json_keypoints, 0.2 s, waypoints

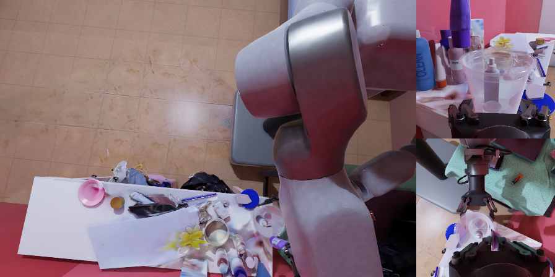R 548 -194 266, -7 12 -99, 88 48 0, 12. L 508 -213 74, 41 -84 -34, -90 -44 0, 81. Camera 359 -438 879, -16 -1 -99, -9 100 0
{"right": {"points": [556.5, -208.4, 385.2, 534.3, -201.8, 266.4, 562.2, -186.6, 266.3]}, "left": {"points": [458.6, -112.1, 115.0, 462.9, -235.5, 73.7, 553.5, -191.0, 73.6]}}

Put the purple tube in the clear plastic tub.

{"right": {"points": [525.5, -219.7, 387.0, 508.4, -209.4, 268.3, 526.1, -200.1, 268.2]}, "left": {"points": [458.6, -112.1, 115.1, 468.5, -232.7, 73.8, 547.9, -193.8, 73.8]}}
